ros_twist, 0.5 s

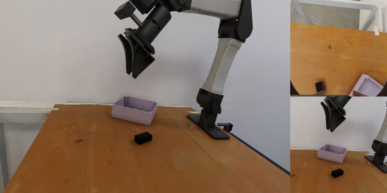R 333 20 195, 56 6 -83, 12 -99 1, 55. Camera 449 517 271, -30 -91 -28, -95 27 14

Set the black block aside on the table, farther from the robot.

twist: {linear: {x: -0.033, y: 0.041, z: -0.087}, angular: {x: -0.15, y: 0.55, z: 0.31}}
gripper: {position: 0.054}
